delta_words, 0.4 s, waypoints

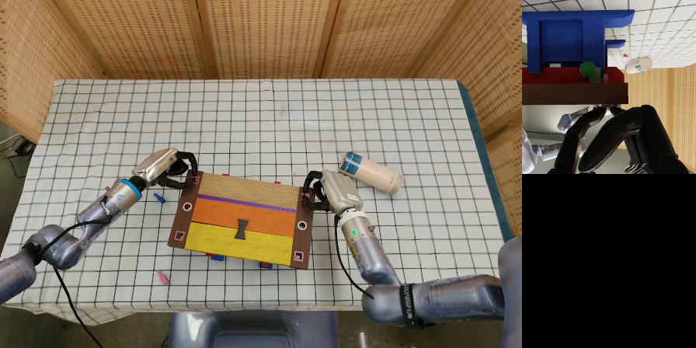R 94 694 229, -89 45 11, 13 1 99, 6, tips -18 102 101, -39 112 131, -40 85 90, -52 87 72, -66 87 59. L -164 692 273, 93 33 -17, 18 0 98, 5, tips 13 99 102, 38 108 131, 33 85 81, 45 87 64, 61 89 53. Camera 850, -1 93 38, 100 1 0

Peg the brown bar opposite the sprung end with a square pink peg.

R right 13 up 19 near 12 tipaway 2 ccw 2 tipright 5 open 23t498498505i499508503 L left 15 up 14 near 2 tipaway 2 cw 2 tipleft 6 open 23t502498505i501508504r500500500
